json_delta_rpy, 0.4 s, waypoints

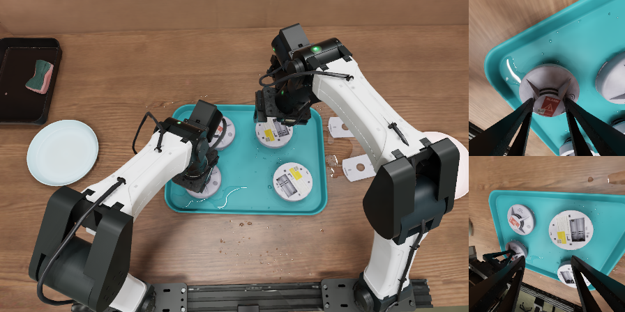R 385 -49 133, -1 31 -95, 5 -95 -31, 67. L 277 119 55, 1 -2 -100, 90 -43 2, 46. Camera 63 35 809, 33 0 -94, -3 -100 -1

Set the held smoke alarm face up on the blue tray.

{"right": {"position": {"x": 9.6, "y": 3.9, "z": -41.6}, "rotation": {"roll": -18.6, "pitch": 0.4, "yaw": 16.4}, "grip": 0.73}, "left": {"position": {"x": -0.4, "y": 0.9, "z": 6.4}, "rotation": {"roll": 1.1, "pitch": 0.8, "yaw": 0.0}, "grip": 0.75}}
